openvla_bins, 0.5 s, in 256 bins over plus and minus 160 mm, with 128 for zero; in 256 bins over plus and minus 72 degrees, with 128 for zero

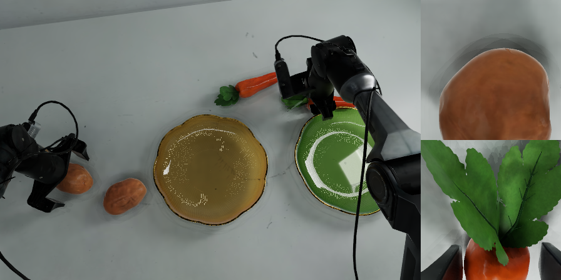R 248 -94 818, 15 25 96, -17 -94 28, 52. L -301 84 740, 11 34 93, 38 -88 28, 101. Camera 750, 0 -36 -93

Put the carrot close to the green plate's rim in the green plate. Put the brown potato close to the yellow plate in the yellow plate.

128 128 128 128 128 128 128 129 127 129 128 128 127 255
